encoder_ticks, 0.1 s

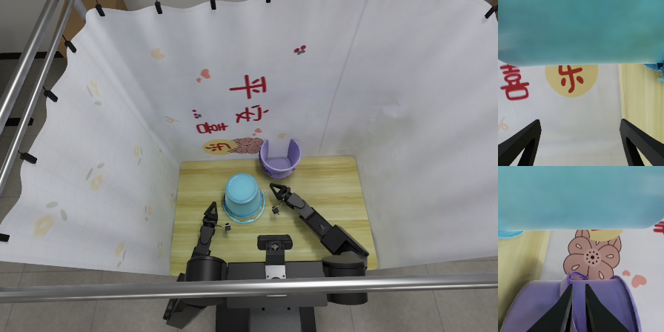R joints -15 24 46 -74 66 -18 -13, 444 -43 101, 65 76 -5, -2 8 100, 11. L joints -17 -23 -12 85 -80 30 -1, 350 245 97, 97 -23 6, 9 13 -99, 72. Camera -2 56 1345, 41 1 -91, -2 -100 -2
1877,2316,2577,1203,2799,1843,1895,11,1852,1790,1914,3012,1139,2387,2033,72

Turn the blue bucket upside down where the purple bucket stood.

done
